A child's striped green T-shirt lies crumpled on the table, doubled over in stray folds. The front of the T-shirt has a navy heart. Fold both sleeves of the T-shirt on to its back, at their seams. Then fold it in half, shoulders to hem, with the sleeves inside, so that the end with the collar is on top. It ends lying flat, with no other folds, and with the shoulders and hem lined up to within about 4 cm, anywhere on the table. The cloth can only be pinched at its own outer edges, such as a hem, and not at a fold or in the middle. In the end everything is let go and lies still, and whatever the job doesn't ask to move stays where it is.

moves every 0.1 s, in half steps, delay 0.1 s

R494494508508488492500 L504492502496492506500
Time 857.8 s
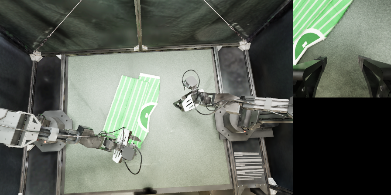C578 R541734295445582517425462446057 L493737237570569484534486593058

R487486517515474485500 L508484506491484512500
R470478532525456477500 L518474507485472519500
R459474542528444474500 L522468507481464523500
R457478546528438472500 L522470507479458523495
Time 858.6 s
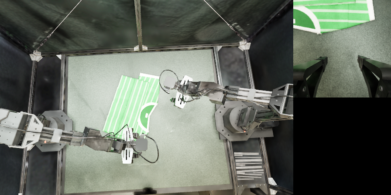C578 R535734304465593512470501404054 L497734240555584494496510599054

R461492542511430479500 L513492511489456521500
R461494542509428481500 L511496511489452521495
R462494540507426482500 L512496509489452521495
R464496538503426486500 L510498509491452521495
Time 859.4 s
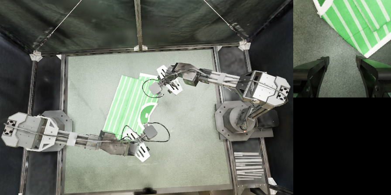C578 R526739316489599494568503427046 L498736243527596506434514574047

R470498534490424499500 L502502508497450518500
R472498532490426501500 L500502506499452518495
R474498531488428503500 L500502506501454516495
R476494527488438507500 L500498506501460512500
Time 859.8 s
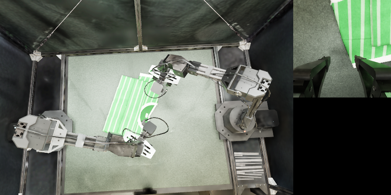C578 R523742320497599485593497463044 L498738244515598510415507553044

R479490523488450507500 L500496506501466510500
R483488517492466508500 L502494504502476506500
R485484515494476508500 L502494506502484504500
R487480511498488508500 L504492504502490500500
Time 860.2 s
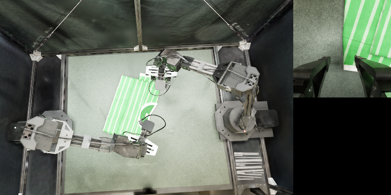C578 R521744323502597477600496493044 L497740244506599512407501536043

R489478509500496506500 L504490504
R490478507502500506500 L506490504
R490478507502500506500 L506488504
R490478505502500506500 L506490504
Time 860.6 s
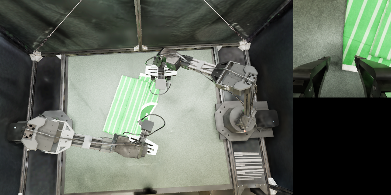C578 R521744323502597476600497497044 L497740244505599512406500533043

R490478505502500506500 L504492504
R492480506 L504492502
R494482504 L502494502
R496484504 L502494502
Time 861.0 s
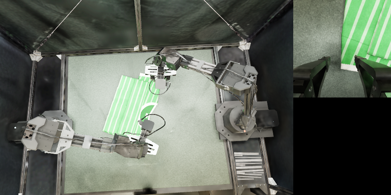C578 R520743324501597476600498497044 L497739244505599513406500533043

R498488504 L500496502
R498492502 L500496500
R500496502 L500496500
L500496500
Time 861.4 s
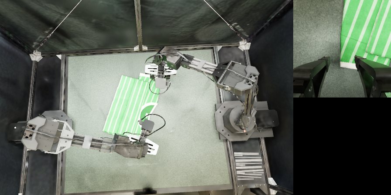C578 R520742324500597476600499497044 L497739244505599513406500533043

L500496500
L502496500
hold
hold
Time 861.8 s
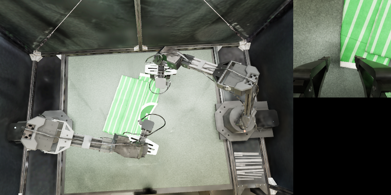C578 R520742324500597477600499497044 L498739244505599513405501533043

hold
R500516498 L498518500
R500528500 L496532502
R502536498 L496540502
R506542494 L492544502
R511546491496500494500 L490544503
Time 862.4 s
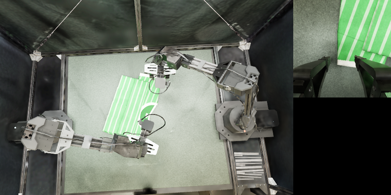C578 R518743325497598479600502497044 L498741244508599512406503533043

R511544489494500494500 L488542503502500506500
R513542489494500494500 L488538503
R513542487494500494500 L488538503502500506500
R513542491496500494500 L490538501
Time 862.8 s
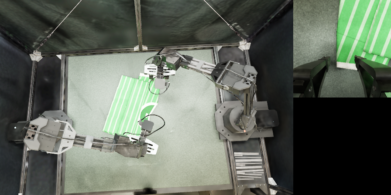C578 R518746325497598478600502497044 L498745244507599513405503533043

R513540491496500494500 L488538503
R515536489494500494500 L488530503
R517532489494500494500 L490524501
R515528489496500494500 L490522501
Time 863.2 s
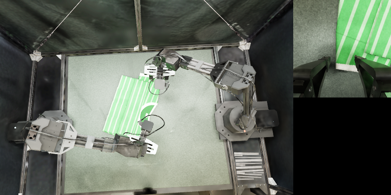C578 R518747325497598478600502497044 L498747244507599513406503533043

R515526491496500494500 L490522503
R513526491496500494500 L490520501
R513526489496500494500 L492520502
R509520490496500494500 L492516502
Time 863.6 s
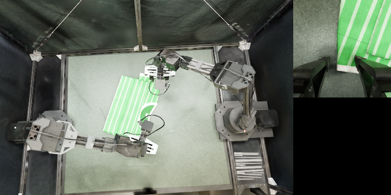C578 R519749325498597478600502497044 L498747244507599513405502533043

R508514494 L492514502
R508514494 L492512502
R506514494 L492512502
R508514494 L492512502
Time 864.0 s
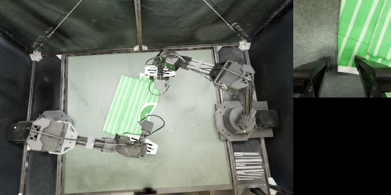C578 R519749325498597477600502496044 L498747244507599513406502533042

R506514494 L494512502
R508514494 L492512502
R508512496 L494512502
R506514494 L494512502
R506512496 L492512502
R506512496 L494512502
R506514494 L494512502
R506502494 L494512502
R506494494 L494512502
R506486496 L494512502
R504482498 L494510502
R500482502 L494512502
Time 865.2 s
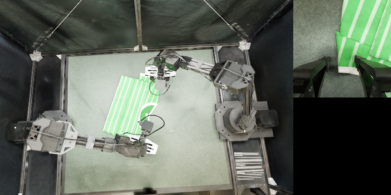C578 R520749323500597475600499497044 L498747244507599513406502533042

R496484504 L494512502
R494484506 L494512502
R492484506504500504460 L494506504500500504460
R492484506504500504460 L494500502500500504460
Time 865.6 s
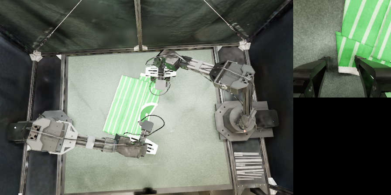C578 R521749323501597475600498497037 L497748244506599513405502533036

R492482506504500504471 L498494500498500502472
R494488502502500502488 L498494496498500500486
R494488502502500502489 L500494496498500500489
R494490502502500502489 L502494498498500498489
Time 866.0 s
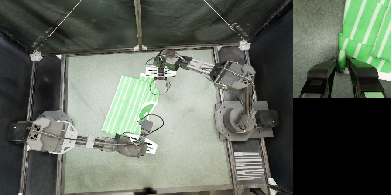C578 R521748324501597476600498497012 L497747245505599513405500532012

R494492502 L500494496498500498489
R496494502 L500494498
R496496502 L502492496
R496498498 L502492496
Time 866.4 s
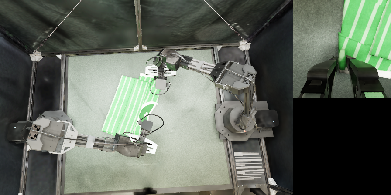C578 R520747324500597476600499497012 L496748245505599513405500532012

L502492498
L502492498
L502494498
L502494498
L502496500
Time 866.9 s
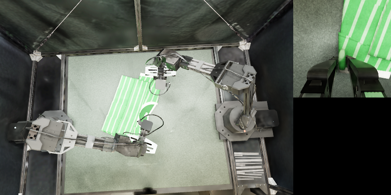C578 R520747324500597477600499497012 L496747245505599513405501532012

L500496500
L500496500
hold
hold
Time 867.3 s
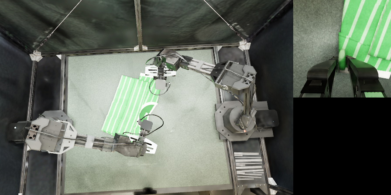C578 R520747324500597477600499497012 L496747245505599512405501532012

hold
hold
hold
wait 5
R510478497500510500490 L492476502500508500490
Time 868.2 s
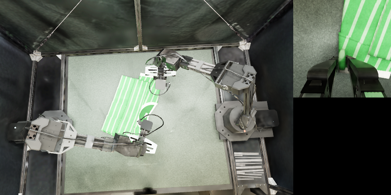C578 R520747324500597477600499497012 L496747245505599513405501532012

R521456491500518500490 L482454505498516500490
R537424482500532500490 L465420510498526498490
R552406475500542498490 L455398513496530496490
R560394472500546498490 L451386519496534494490
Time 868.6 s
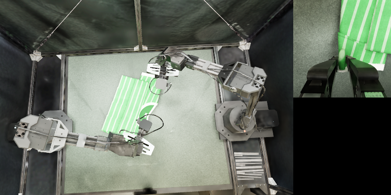C578 R522736322495598479599501483012 L493737245508599511411503545012

R560394468498548498490 L451386523496534494490
R560396464496550498490 L450390529498534494490
R561402460496552498490 L452394531498536494490
R557406449494554498490 L454396535498538494490
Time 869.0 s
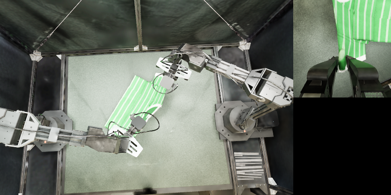C578 R530715316488598482589502454012 L484715248516598507425507565012

R553408443494554500490 L456398539498538494490
R548412435492552500490 L457402544500538494490
R542414428492552502490 L461400544500538492490
R534416426490552499490 L469398544501538490490
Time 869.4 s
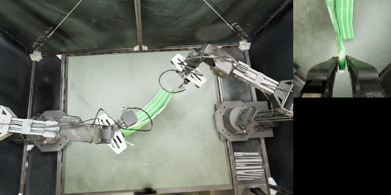C578 R539695307480597486566503425012 L475696254522598503446509583012

R529416424488552501490 L475396547501538488490
R515416421488550501490 L481398549503538488490
R507410420490548503490 L487400549503538488490
R501408422490546503490 L489400545503534488490
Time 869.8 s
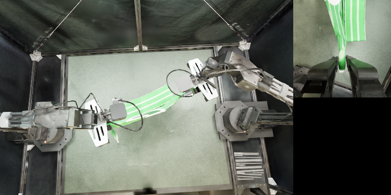C578 R544676291472595488533498405012 L468675263530595499475509596011

R498408426490544505490 L491398544503532488490
R500404434490536507490 L492394530501526486490
R502400440489528509490 L493392516499520484490
R503396450489516511490 L496386494497512484490
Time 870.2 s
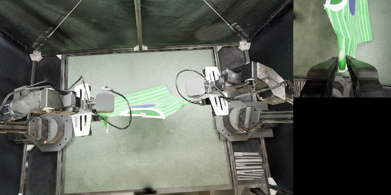C578 R545659279464593490510493401012 L465659268537593495492508599011

R503392458491510512490 L497384480495506484490
R503398450489504509490 L501392458489502485490
R500408438486500507490 L506400436485500489490
R495440414478496497490 L514430407476504499490
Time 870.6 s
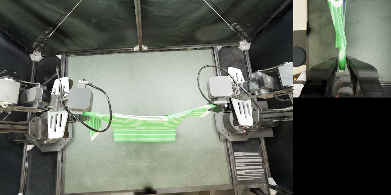C578 R549638269455588486504487401012 L461637264547588491495512599011

R490468395471496488490 L519458387470506506490
R485498379469492480490 L523486375465508512490
R483512375467492478490 L524498371465510516490
R482518393473492480490 L525506391469508514490
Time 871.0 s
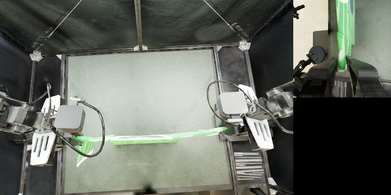C578 R551630248460585467505466406012 L461628242544585472497533594011

R479518413479494483490 L521508411475508513490
R478522425481494483490 L523510421477506511490
R478524427481494485490 L522510425479506511490
R478524435485496485490 L522510433481506509490
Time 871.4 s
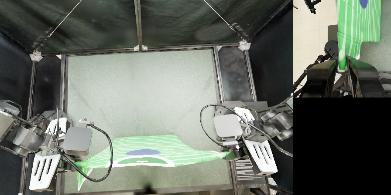C578 R552630235465583456506455411012 L462628230538583460498544590011

R477528443489496485490 L521510443485504509490
R479528457493498488490 L521510457490502507490
R478526467495498490490 L520510467492502506490
R477526479499498490490 L519508479494502504490
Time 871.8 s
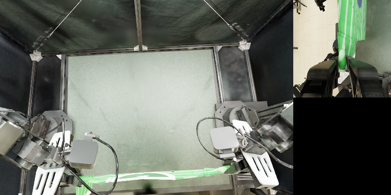C578 R552630227469580449506448415012 L462628222534581453498551586011

R477526487501500490490 L519510487
R477526489502500492490 L519510489
R479524489502498492490 L518510493
R477524491502500492490 L519512491
